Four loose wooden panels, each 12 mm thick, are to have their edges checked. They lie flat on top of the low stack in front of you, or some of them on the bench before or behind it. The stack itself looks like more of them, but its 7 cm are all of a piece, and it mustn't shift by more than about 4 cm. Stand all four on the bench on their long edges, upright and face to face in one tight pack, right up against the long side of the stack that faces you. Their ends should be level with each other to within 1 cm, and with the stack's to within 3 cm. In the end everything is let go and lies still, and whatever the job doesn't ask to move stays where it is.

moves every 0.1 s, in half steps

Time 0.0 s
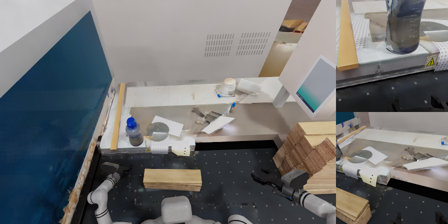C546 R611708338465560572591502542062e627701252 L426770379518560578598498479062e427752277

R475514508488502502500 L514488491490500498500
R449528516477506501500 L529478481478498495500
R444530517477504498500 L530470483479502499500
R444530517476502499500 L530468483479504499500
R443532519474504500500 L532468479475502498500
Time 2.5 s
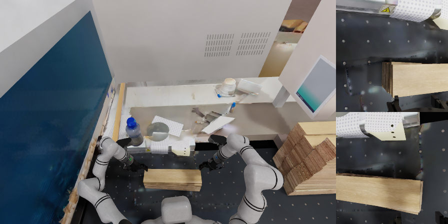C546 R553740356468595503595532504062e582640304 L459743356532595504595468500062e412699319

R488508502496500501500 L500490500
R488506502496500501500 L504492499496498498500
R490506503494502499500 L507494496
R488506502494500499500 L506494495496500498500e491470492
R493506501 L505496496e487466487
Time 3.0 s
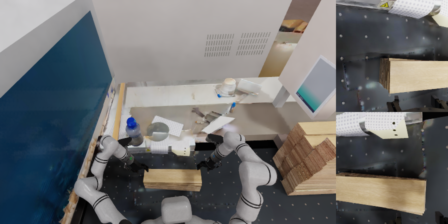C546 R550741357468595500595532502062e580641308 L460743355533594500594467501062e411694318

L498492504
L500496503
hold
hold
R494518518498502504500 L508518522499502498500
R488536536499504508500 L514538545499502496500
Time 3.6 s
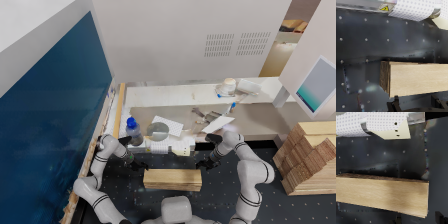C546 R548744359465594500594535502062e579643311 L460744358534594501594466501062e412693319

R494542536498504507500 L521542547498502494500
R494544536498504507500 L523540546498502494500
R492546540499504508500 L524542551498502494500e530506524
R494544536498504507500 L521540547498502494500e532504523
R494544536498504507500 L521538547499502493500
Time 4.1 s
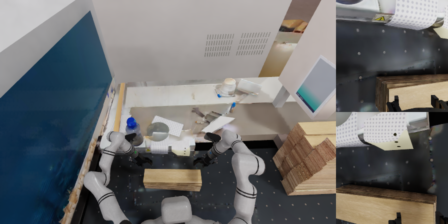C546 R546753369459591500591541499062e580652321 L464754370538593499593462499062e419695324

R489548537499504508500 L524544548499502493500
R491544530498504507500 L522540539
R489552522499504508500 L523548528498502494500
R483562517499504511500 L525560521498504491500
R494544508498504507500 L516542507
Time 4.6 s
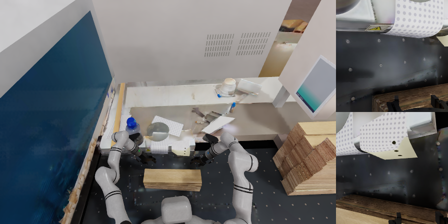C546 R542766376451587501587549496062e582665330 L469767379543590497590457497062e428700329

R493542501498504507500 L517540496498502494500
R485552497499504511500 L519552492499504493500
R489546480498504507500 L513548481498502494500
R496528470498502504500 L508528475
R496506470 L502510475
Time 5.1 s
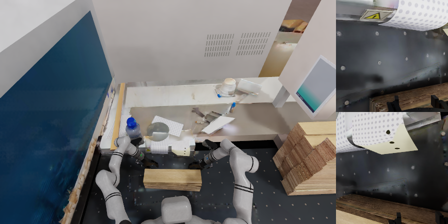C546 R539775372446584501584554495062e585669331 L473776376546588496588453496062e426707327

R500502469 L498502473
R499498467 L497500471
R498496466 L497500468
R498498466 L496502467
R498498466 L495502465
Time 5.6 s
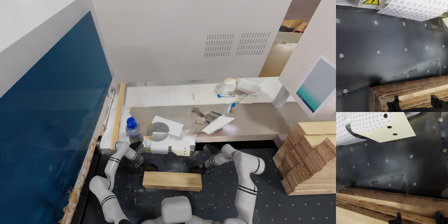C546 R539776364445584502584555494062e589665328 L473776369547588496588453496062e419711322

R512490493502504506500 L484492493501496492500
R528480521506508513500 L473482520503494485500
R548480523508516522500 L454480523504486476500
R556482508509520526500 L448480512506482469500
R563486495509522529500 L439488501504478468500
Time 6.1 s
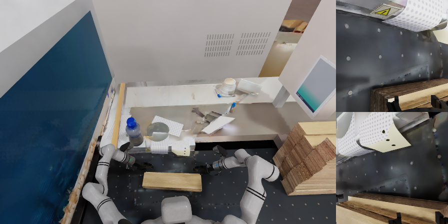C546 R547771366432572513572569492062e602669322 L464771372564577505577436499062e412713315

R562486493509520529500 L441488497506478466500
R551494476509522529500 L451494481506480466500
R535498464509522529500 L461502462506480466500
R521506441505522532500 L474510444506482466500
R513510435507522531500 L482512432506482466500e491574398
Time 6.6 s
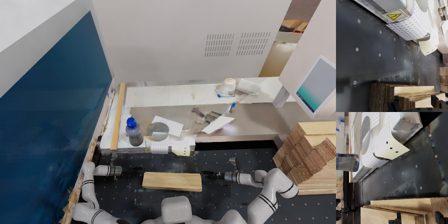C546 R555769358419549532549587491062e619680310 L455769365582553523554416504062e405724296

R510514427504522530500 L487514428505482465500e504572398
R507512427505520532500 L490516425505482465500
R505512428507520533500 L490512428505482465500
R503512435507518531500 L491510435506484466500
R502510459502512519500 L494510458502488477500
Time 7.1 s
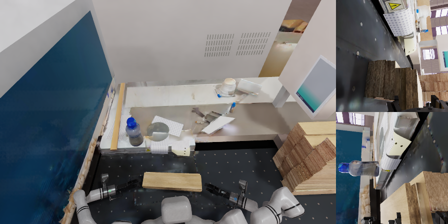C546 R557771341416525548524597493062e628698298 L452771348589527537527404504062e408737276

R496508470504510517500 L500510469502488480500
R493508472508512519500 L503508469505488478500
R490514466502510519500 L506514466502490477500
R492508481502506512500e492542499 L503506482501494486500
R491506486503506510500e488538507 L504504486501494489500
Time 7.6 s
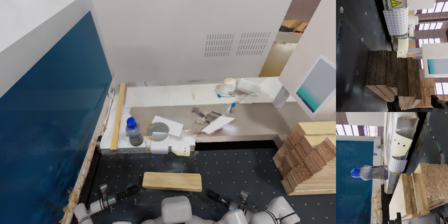C546 R556773335418513555512599496062e628710292 L453773342589513544513401503062e412742271

R490506490505506512500 L505504488504492489500
R490508488503504510500 L507508486501494489500
R493508488502504509500 L504506489501496489500
R492504491502504509500 L504506489502496490500
R492506491502504509500e484532508 L506504492502496490500
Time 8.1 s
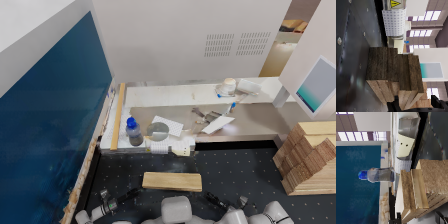C546 R554775333419504559503600498062e625719290 L453775339587504549505400501062e415744270

R492506491504504507500e480532514 L506504492502496490500
R491502495502502506500 L503502495502496493500
R495500497
hold
hold
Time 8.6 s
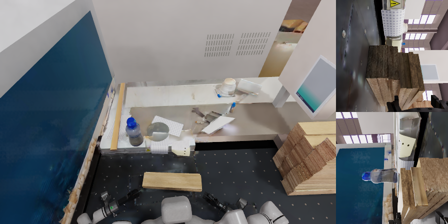C546 R553775332421500561500600500062e622724291 L454776338586500551500400500062e416745270

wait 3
R486500511 L518500509
R471500521 L534500519
R464498525 L536500522
R469498523 L531500519
R477498519e487502531 L527502514
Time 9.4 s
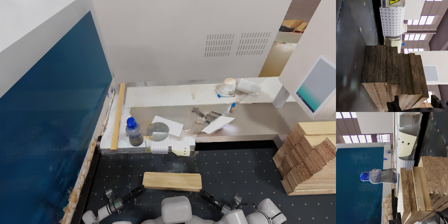C546 R547776336421500561500600500062e621724295 L461775342586499551500400499062e420748268

R486498511e487502529 L516502507
R485496510 L512502505
R486498509 L514502507
R486500509 L515502506
R488498507 L514502507
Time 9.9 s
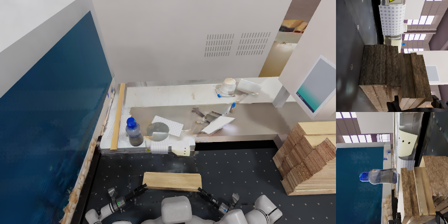C546 R544776338421500561500600500062e619725299 L464775344586499551500400499062e422749268

R488498507 L512502505
R488500510e491500518 L512500505
R489500509e490500519 L512502505
R491496505 L508502504
R496496501 L504502499
